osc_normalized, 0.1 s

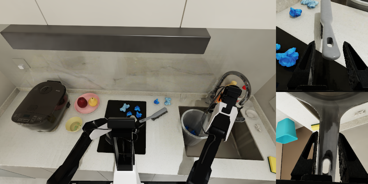R 315 -592 255, -11 -46 -88, 85 -51 16, 26. L 395 -84 82, 54 -82 -17, -84 -55 -1, 39. Camera -80 -65 989, 63 1 -77, 1 -100 0

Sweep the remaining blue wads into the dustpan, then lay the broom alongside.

[0.000, 0.000, 0.000, 0.000, 0.000, 0.000, 1.00, 0.000, 0.000, 0.000, 0.000, 0.000, 0.000, 0.21]
